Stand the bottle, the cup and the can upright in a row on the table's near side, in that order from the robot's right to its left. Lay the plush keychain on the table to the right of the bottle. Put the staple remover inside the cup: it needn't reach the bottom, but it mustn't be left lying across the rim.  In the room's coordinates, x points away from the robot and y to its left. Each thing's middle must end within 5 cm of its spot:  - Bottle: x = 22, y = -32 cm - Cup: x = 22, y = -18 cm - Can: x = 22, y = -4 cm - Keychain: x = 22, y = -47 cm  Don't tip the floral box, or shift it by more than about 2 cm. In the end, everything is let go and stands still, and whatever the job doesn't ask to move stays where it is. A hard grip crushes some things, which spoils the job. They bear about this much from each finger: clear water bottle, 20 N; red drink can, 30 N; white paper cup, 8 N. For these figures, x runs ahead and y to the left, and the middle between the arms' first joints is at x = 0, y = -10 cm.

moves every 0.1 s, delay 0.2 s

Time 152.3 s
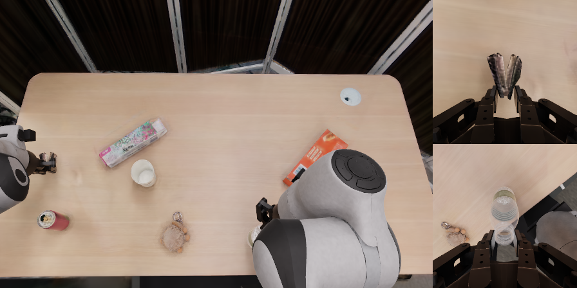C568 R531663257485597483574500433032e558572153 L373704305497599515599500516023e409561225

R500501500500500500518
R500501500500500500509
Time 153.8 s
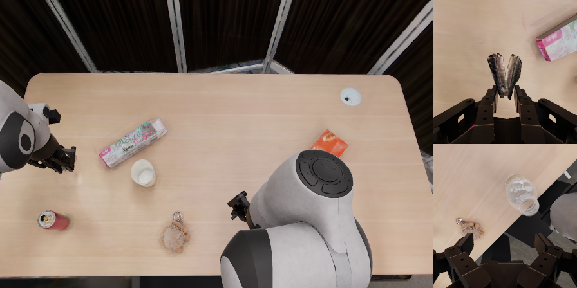C568 R515661257485598487562499421085e559571154 L395690303503598479599500515023e415559221

R442528500502525495500 L549482501472500495490
R444532500502525495500 L549483502472499495490
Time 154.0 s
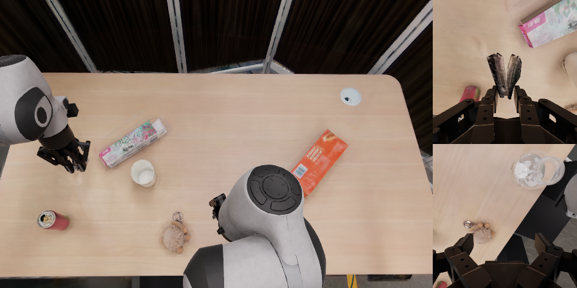C568 R503667257487599491546498411085e557568158 L405687302506591459599501515023e417563229

R445535500502524495500 L549483501471499495490
R452542501502524495500 L551483502471500495490
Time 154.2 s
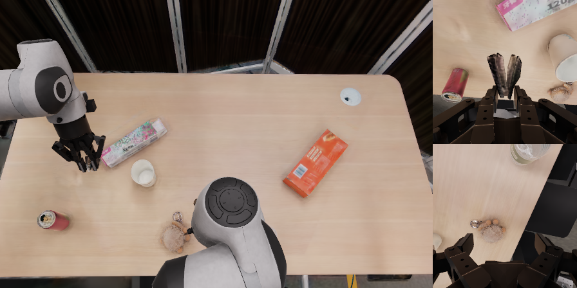C568 R492673257489599494529498404085e552563165 L416683301508580441599501515023e419568238

R459547502502524495500 L552482503471500494490
R472546502502516497500 L549489503478499495490
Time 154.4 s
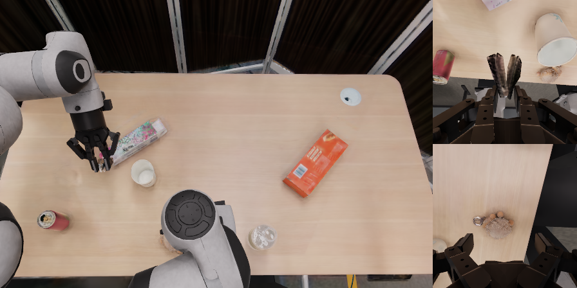C568 R481681256492600497511498401085e544559174 L426680300511566425599501515023e420576247

R481542501501509498500 L546495504485499497490
R493529502501505499500 L530504502494500498490
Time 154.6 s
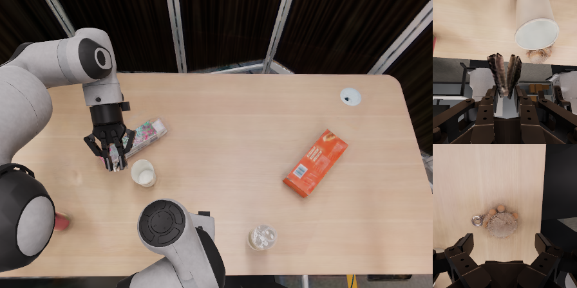C568 R472693256495600499493499400085e535556189 L439676300513546412599501515023e423587257

R496519502 L516509501497500498490
R499506501 L503509502
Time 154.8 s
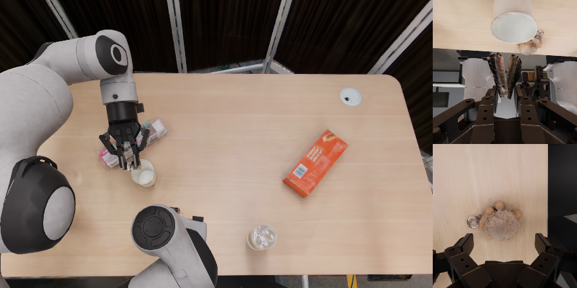C568 R471699256496600500490499401085e531555197 L445676301513542410599501515023e425591260

L500504501
L502500502
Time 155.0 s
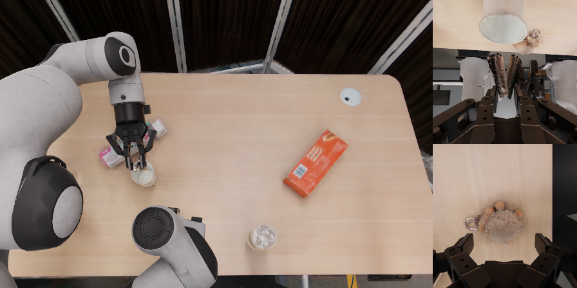C568 R470702257496600500489500401085e530555203 L447678301513540409599501515023e426593262

L503500501
L502501501
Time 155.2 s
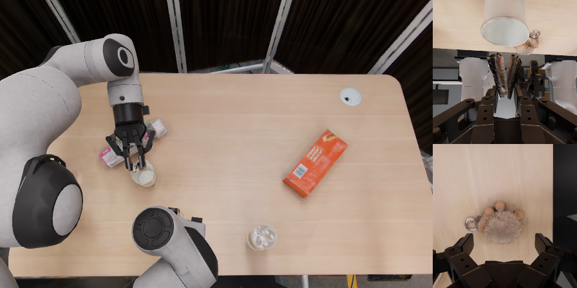C568 R470702257496600500489500401085e529555203 L447678301514540409599501516023e425593262

hold
hold
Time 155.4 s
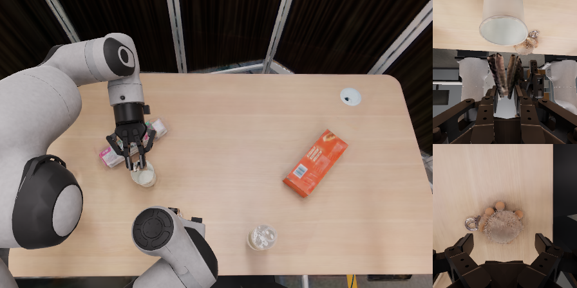C568 R470702257496600500489500401085e529555203 L447678301514540409599501515023e425593262

hold
hold
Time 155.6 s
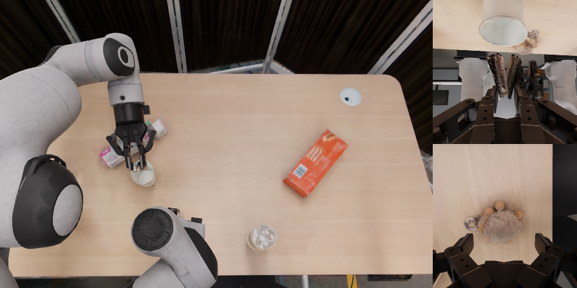C568 R470702257496600501489500401085e529555203 L447678301514540409599500516023e425593262

hold
hold
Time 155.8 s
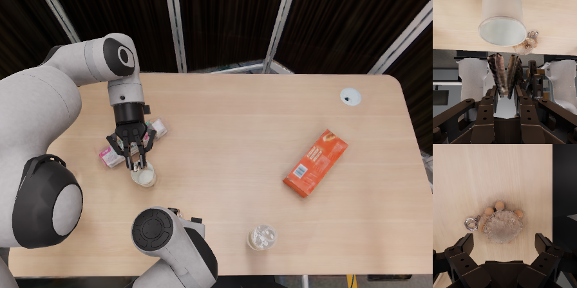C568 R470702257496600501489500401085e529555203 L447678301514540409599500516023e425594262

hold
R499504500 L499509499
R499507500 L498518499
R499515499 L498530499
R500521500 L498535500
